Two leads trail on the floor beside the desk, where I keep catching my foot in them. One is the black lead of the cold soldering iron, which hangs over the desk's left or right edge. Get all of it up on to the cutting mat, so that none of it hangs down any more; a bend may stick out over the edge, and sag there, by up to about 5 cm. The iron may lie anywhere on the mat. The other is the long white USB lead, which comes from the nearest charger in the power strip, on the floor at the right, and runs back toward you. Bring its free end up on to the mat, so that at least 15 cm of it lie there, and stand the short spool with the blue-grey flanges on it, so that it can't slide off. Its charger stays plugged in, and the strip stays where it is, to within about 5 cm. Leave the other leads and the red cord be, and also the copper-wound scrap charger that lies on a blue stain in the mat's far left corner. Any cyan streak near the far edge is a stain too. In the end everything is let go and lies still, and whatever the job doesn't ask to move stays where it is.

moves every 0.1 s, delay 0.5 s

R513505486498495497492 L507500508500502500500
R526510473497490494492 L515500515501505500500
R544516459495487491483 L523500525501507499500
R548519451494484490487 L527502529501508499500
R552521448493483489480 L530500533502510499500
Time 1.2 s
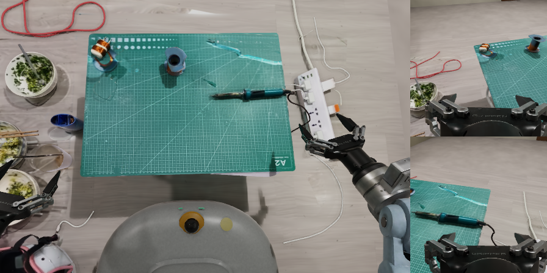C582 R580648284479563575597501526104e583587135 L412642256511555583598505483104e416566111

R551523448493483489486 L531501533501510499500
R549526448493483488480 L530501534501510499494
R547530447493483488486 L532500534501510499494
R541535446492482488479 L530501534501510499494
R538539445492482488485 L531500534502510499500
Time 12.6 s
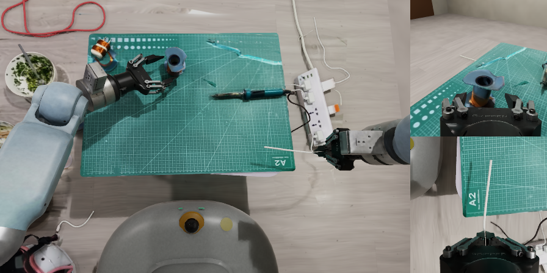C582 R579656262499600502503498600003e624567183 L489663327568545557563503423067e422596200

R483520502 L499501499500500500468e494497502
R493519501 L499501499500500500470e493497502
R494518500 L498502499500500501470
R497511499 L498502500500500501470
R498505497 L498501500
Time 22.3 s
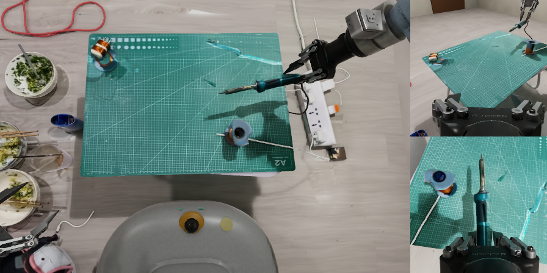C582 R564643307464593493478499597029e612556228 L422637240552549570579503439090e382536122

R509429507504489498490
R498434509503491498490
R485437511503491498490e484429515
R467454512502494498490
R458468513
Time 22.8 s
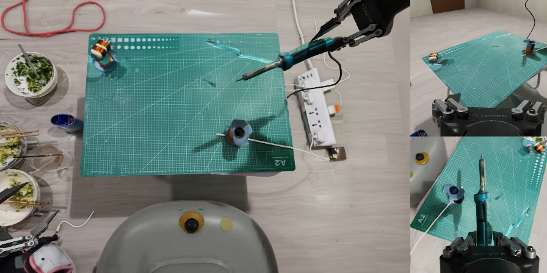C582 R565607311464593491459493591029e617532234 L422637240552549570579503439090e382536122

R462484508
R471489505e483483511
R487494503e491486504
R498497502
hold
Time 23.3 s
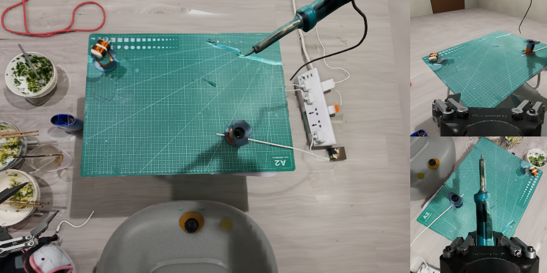C582 R554581316467594490448491585029e612505241 L422637240552549570579503439090e382536122

hold
hold
hold
hold
hold
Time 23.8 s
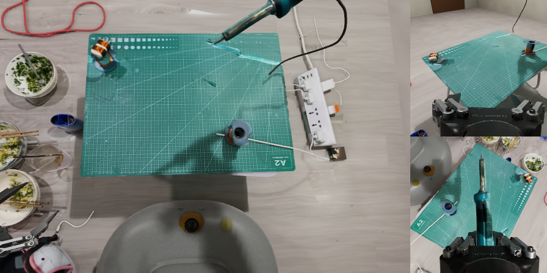C582 R547578318467594490448491585029e607501245 L422637240552549570579503439090e382536122

hold
hold
hold
hold
R490506513500501500490
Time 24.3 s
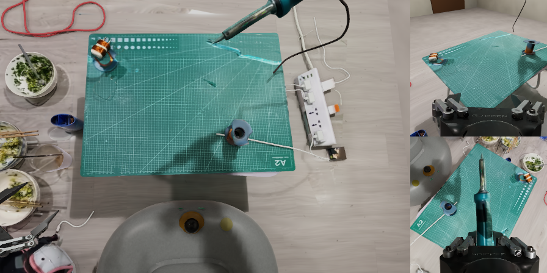C582 R547578318467594490448491585029e607500245 L422637240552549570579503439090e382536122

R479511527501502500490
R465522535501503500490
R461528538501504501490
R458539521499505501490e462514520
R458546503498506501490e475514512
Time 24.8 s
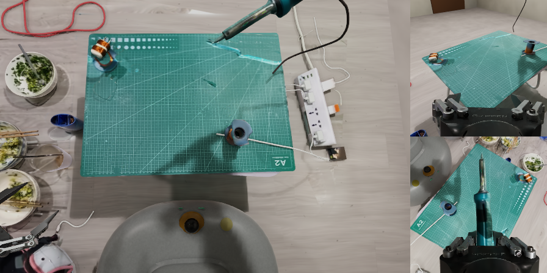C582 R546578320467594491449491585029e603501247 L422637240552549570579503439090e382536122

R465552484497504499490
R464553472497503499490
R463553467497502499490
R463552466496502500490
R463552466496503500490
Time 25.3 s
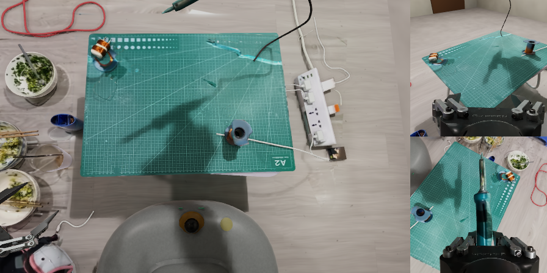C582 R526593333465593494456489589029e588507256 L422637240552549570579503439090e382536122

R461551466497503500490
R461551465497502500490e490535501
R462551466496502501490e488539501
R459551466496503502490
R460550468497503501490
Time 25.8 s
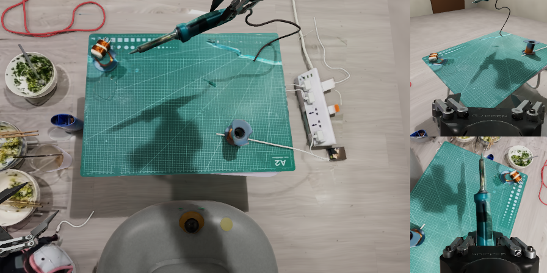C582 R509619321465593494464493593029e585517258 L422637240552549570579503439090e382536122

R461548467497503501490
R463549468497503500490
R472543475497503500490e480537493
R477537479498502500490e483535492
R484530486
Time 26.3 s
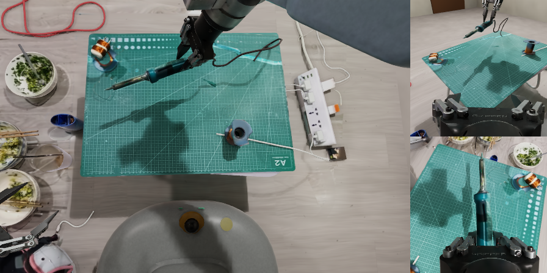C582 R490644307464593492470496595029e578533258 L422637240552549570579503439090e382536122

R487527488499500500474
R492524493500500500492
R496525493
R500500500
R500500500
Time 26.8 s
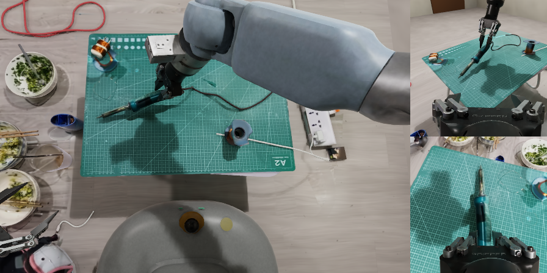C582 R477664296463592490474499596008e569547257 L422637240552549570579503439090e382536122

R499501502
R499505496
R498502496
R499502497
R499502497
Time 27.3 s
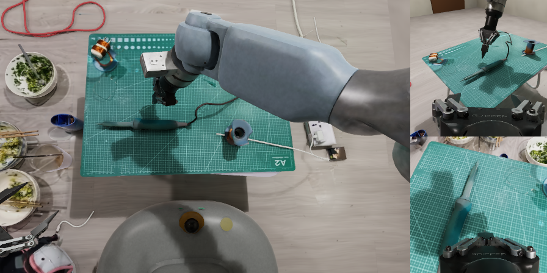C582 R475669295463592491474499597000e565552255 L422637240552549570579503439090e382536122

R501490492500504500536
R502478488500509500536
R506478476499512501540
R506485464499513502528
R507500459499511502523
R503507463499508502514
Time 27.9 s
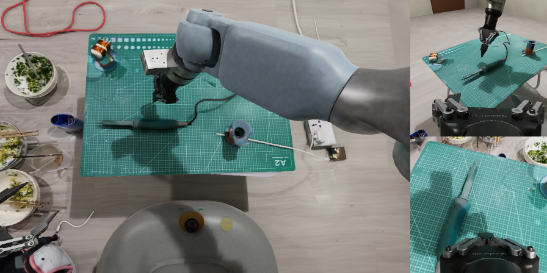C582 R475670294463593492477499597006e569552254 L422637240552549570579503439090e382536122

R499514477499504501500
R498519489499501500496
R497519497499500500492
R499519499500500500493
R501512500500500500460e494498503
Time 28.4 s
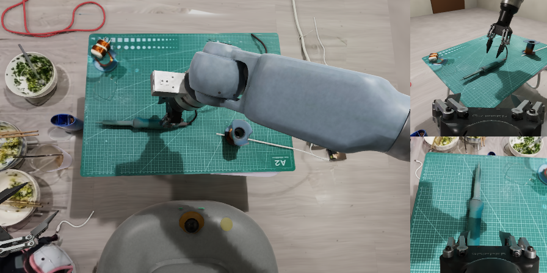C582 R480666282461592501499499600058e583554250 L422637240552549570579503439090e382536122

R501505499500500500460e496494505
R500499502500500499460
R499499500500500500471
R498492496500499500471
R498486492500500500471
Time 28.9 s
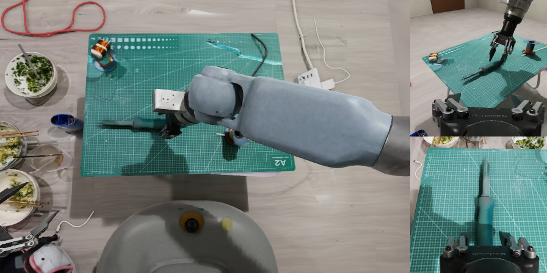C582 R479674278461592500500500600042e583558247 L422637240552549570579503439090e382536122

R494487485
R490492479
R489499478e498497502
R492504481e495496504
R496507490
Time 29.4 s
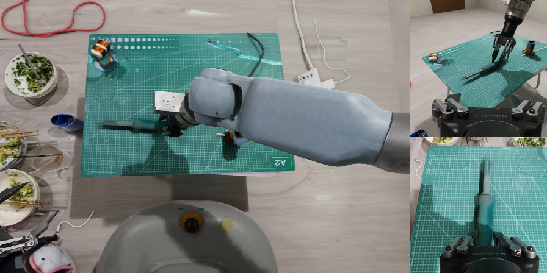C582 R479672277462592500500500600029e583556248 L422637240552549570579503439090e382536122

R497508493
R498506497
R500503498
hold
hold
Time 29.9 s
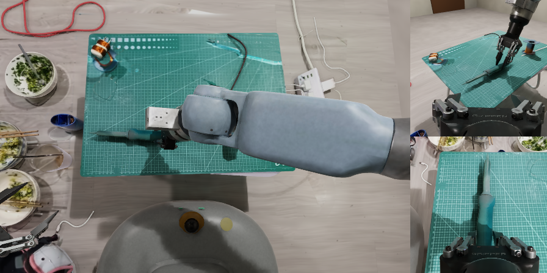C582 R476672269461592500500500600029e583556249 L422637240552549570579503439090e382536122

hold
hold
R499495500500507500490
R499490501500514500490
R498490498499515501490
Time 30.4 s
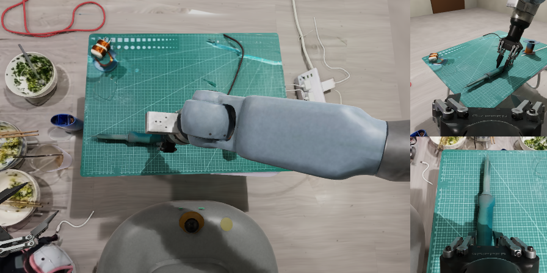C582 R476674269461592500500500600029e583557248 L422637240552549570579503439090e382536122

R497493498499513501490e505502497
R498501498499507501490e498494505
R500508500
R501507501
R501503501
hold
